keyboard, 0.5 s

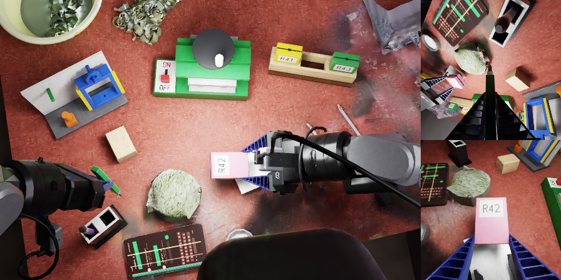R 73 1059 198, -79 61 3, -4 -9 100, 54. L -194 963 145, 42 90 13, -85 34 40, 16. Camera 1120, 0 97 23, 100 0 0

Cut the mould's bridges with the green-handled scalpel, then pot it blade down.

R> d17 f6 s7 k3 q18 l11 x40 L> a16 r2 s44 i16 e21 j9 x16
